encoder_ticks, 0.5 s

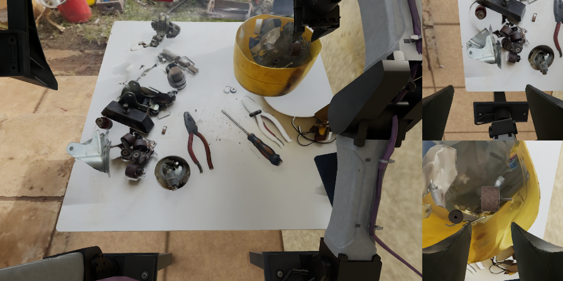R joints -1 144 157 -74 -1 -4, 545 -243 168, 49 0 -87, 4 -100 2, 47. L joints 12 86 111 -88 6 10, 273 276 316, 47 -1 -88, 1 -100 1, 87. Camera 57 3 559, 43 0 -90, -1 -100 0
2031,3685,3835,1204,2040,2005,47,2186,3022,3307,1048,2117,2164,87

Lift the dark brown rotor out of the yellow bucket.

2036,3674,3815,1230,2045,2015,46,2186,3022,3307,1048,2117,2164,87
